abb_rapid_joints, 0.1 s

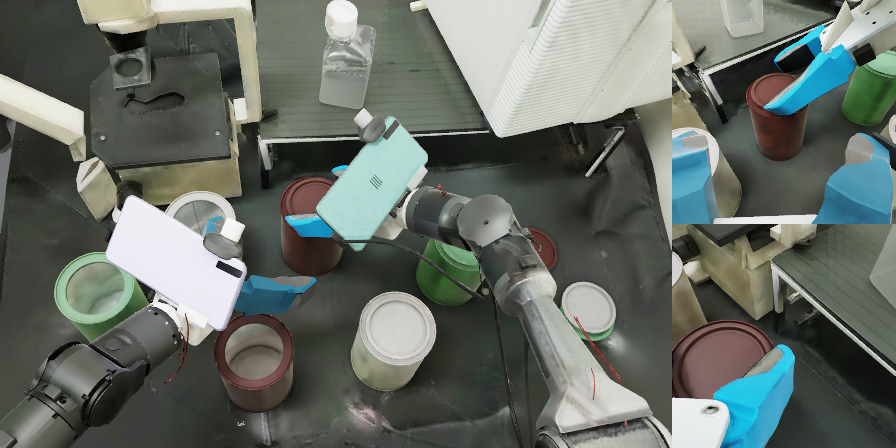R joints 6 92 -69 60 36 58, 469 -98 155, 56 55 -61, 71 -71 1, 84. L joints -37 75 -58 0 19 144, 362 -9 200, 62 -58 -52, -68 -73 0, 94. Camera 21 -6 923, 46 -13 -88, -15 -99 7
T_ROB_R: MoveAbsJ [6.0,92.1,-68.8,59.6,36.2,58.3], vmax, fine, tool0;
T_ROB_R: g_MoveTo 83.7;
T_ROB_L: MoveAbsJ [-37.1,74.5,-57.9,0.2,19.4,143.9], vmax, fine, tool0;
T_ROB_L: g_MoveTo 94.0;

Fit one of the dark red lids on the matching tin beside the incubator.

T_ROB_R: MoveAbsJ [6.1,92.2,-69.2,59.5,36.7,58.2], vmax, fine, tool0;
T_ROB_R: g_MoveTo 94.0;
